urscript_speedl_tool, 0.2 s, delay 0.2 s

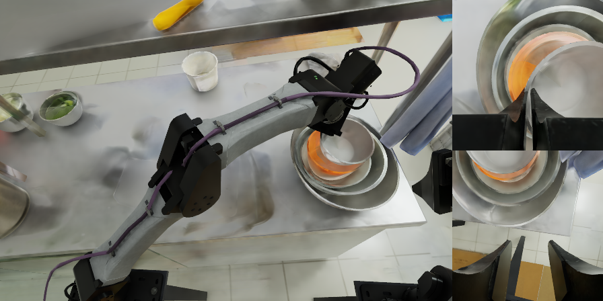R 318 452 179, -15 71 69, 98 0 21, 43. L 193 535 379, 35 79 51, 83 -1 -55, 3. Camera 708, -10 85 52, 99 12 0

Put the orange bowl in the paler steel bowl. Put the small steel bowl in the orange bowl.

speedl(in_tool([0.000, 0.000, 0.000, 0.00, 0.00, 0.00]), a=5) # right
rq_move(126) # right
speedl(in_tool([0.003, -0.001, -0.005, 0.00, 0.00, 0.00]), a=5) # left
rq_move(255) # left
